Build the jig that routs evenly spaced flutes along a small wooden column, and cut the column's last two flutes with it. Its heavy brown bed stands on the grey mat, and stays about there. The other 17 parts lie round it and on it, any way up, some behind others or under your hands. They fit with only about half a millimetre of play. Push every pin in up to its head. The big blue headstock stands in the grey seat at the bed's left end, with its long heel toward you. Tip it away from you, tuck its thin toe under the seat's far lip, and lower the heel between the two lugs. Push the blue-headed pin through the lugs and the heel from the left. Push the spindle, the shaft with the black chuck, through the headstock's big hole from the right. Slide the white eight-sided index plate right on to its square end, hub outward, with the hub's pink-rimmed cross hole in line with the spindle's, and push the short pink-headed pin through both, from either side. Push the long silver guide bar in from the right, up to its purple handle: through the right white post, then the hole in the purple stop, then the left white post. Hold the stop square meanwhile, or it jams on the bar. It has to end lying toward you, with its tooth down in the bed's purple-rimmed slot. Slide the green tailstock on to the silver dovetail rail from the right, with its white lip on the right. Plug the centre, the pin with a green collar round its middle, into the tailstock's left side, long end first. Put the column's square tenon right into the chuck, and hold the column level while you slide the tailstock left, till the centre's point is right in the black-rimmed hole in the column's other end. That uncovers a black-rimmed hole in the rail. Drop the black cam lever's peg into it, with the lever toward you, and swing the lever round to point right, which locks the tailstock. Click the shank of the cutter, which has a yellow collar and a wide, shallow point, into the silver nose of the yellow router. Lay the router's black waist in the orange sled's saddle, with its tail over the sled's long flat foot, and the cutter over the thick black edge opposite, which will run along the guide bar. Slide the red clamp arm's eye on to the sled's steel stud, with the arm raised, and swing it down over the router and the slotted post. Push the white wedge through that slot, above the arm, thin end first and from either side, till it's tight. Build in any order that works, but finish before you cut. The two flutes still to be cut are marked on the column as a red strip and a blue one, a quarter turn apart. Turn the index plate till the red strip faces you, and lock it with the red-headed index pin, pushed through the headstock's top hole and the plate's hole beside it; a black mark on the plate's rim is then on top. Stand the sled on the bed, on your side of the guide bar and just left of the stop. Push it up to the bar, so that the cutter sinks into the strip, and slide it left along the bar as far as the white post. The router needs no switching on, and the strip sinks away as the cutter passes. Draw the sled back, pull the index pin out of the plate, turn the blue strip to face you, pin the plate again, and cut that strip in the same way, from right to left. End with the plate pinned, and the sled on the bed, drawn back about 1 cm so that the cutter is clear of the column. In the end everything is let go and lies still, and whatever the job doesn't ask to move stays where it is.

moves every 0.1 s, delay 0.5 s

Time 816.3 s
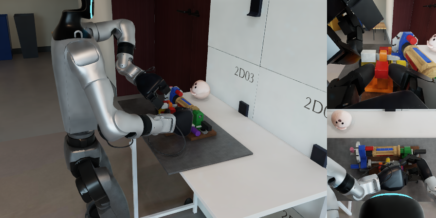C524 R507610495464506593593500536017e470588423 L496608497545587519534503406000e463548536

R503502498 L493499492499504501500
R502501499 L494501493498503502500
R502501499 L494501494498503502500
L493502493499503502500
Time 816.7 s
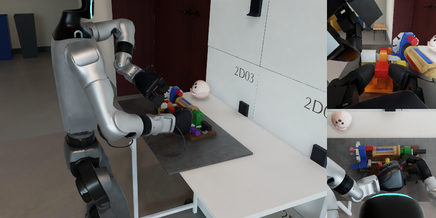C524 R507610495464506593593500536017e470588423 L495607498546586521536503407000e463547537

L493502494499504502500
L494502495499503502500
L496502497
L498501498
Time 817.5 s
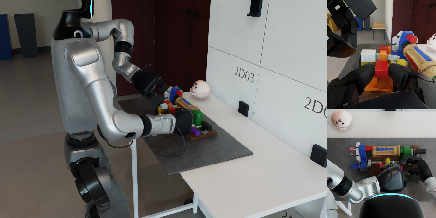C524 R508611494465506594594500535017e469588423 L494606496546587519534502406000e462548538

R500499500500500500524
R500499500500500500524
R500499500500500500521
R498499501500499500514
R498499501500499500510
R499500501500499500508
R499500500500499500507
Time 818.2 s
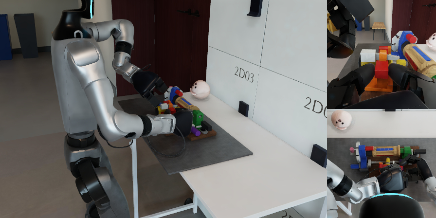C524 R508611494466507594594500534020e469588423 L493606496546587518533502406000e462548538

R499501500500499500506
R499501500500500500506
R504500488500500500505 L499495512497493501500
R508499476500500500505 L499490524493485501500
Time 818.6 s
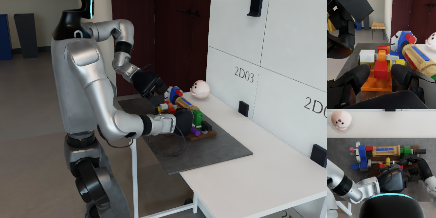C524 R508610494466507594594500534030e470588422 L493606496546587518533502406000e462548538

R513496469499500500505 L498486532491480502500
R515493471498500499505 L498486531490479502500
R513488479491498497506 L498486531490480502500
R511484485485497494506 L498486531490480502500
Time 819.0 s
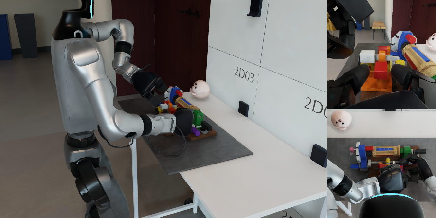C524 R508610494465507593594500535031e470587421 L493606497545587519535502406000e460548540

R509481491482496493506 L498486531490480502500
R509481493481495493505 L497486530490480503500
R509482493480495493506 L497486530490480502500
R509483491479496493506 L498486530489480502500
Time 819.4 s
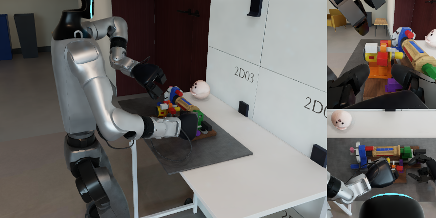C524 R511610485463512592593500537031e470584417 L493602507539590520555494417000e454546545

R507484491479496493506 L498487530489480502500
R508485490479495493505 L498486531489479502500
R509485490478495492505 L499486531490479502500
R510485489478496492505 L499486532490479503500
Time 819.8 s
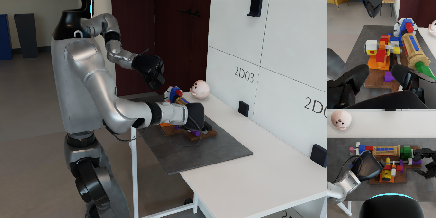C524 R515603481460534585591500542032e475575413 L492597519532593519574487434000e444544551

R510485488478496492506 L499487533490479503500
R510485488478496492506 L500485535491479502500
R511485488478497492506 L500484534491479502500
R511485487478497491506 L500484535490478502500
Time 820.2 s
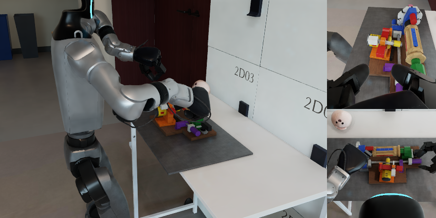C524 R518596479459560569587503550032e481565413 L491591531525596513590482460000e434541554

R512485487478497491506 L500484535490478501500
R512485487479497491506 L500484535491479501500
R510490490485499494505 L501488525494485500500
R510490489485499494505 L501492514497492500500
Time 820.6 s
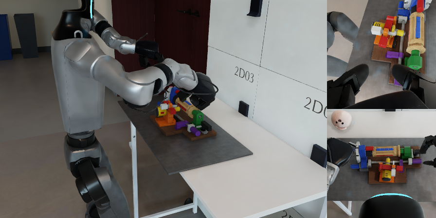C524 R520590476461578548583508555033e485557415 L490587542519598508597483485000e427538554

R512487489483498492505 L501496506499497499500
R513483490481498491505 L502496504
R513486490483499492505 L502496504
R511489491486499493505 L502496504
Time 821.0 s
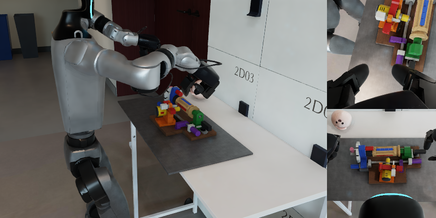C524 R522585474466590526580514558033e489551418 L490583552515599502598485510000e424537554

R509492493492500495505 L501497503
R508492495493500495505 L500498502
R508491496493500495505
R509488496492499494505
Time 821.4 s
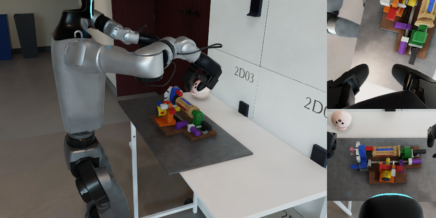C524 R524581472471596508578519559033e490546420 L490583553515599500598485511000e424536554

R509489496492499495505
R509489496493500495505
R508492497496501496505
R507494498499501497505
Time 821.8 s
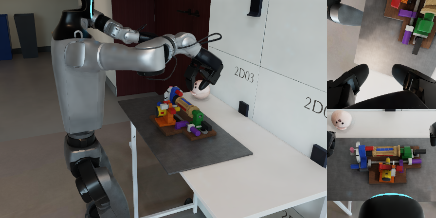C524 R525580469475597495578523559033e491543422 L490582554516599501598484512000e423536554

R506495499500501497505
R506494500501501497505
R506494500501502497505
R505494500501502497505
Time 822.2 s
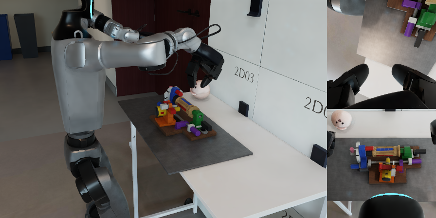C524 R526577468479597485577526559033e491541424 L490582554516599501598484512000e423536554

R504495500501502498505
R503496501501501499505
R502497501501500499505
R501498501501500499505
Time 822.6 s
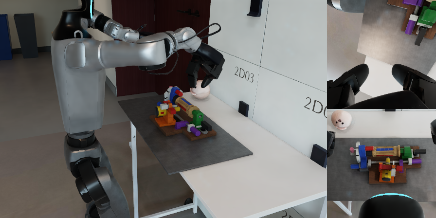C524 R527577468480597483577526558033e491541424 L490582554516599501598484512000e423536554

R500499500500500500505
R500500500500500500505
R500500500500500500505
R500501500500500500505
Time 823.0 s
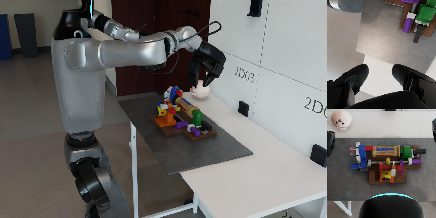C524 R528576468481597484578525557033e491541424 L490582554516599501598484512000e423536554

R500501499500500500505
R498508513502498500496
R496515526505495501500
R495518531506495501500
R496517531507495500489
R495518533508495501490
R495517532508495501492
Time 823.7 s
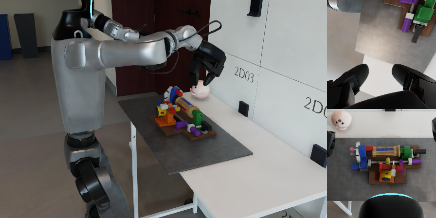C524 R528576468482597485578524558033e492541425 L490582554516599501598484512000e423536554

R495517532508496501487
R495518533507495501489
R495517532507495501492
R496517532507495501490
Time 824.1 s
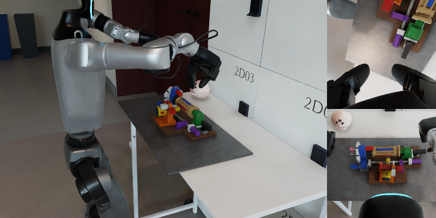C524 R526582479483598490573520565029e494546430 L490582554516599501598484512000e423536554

R496518534507495501492
R496517532507495501495
R496517532507494501493
R496517533507494500494
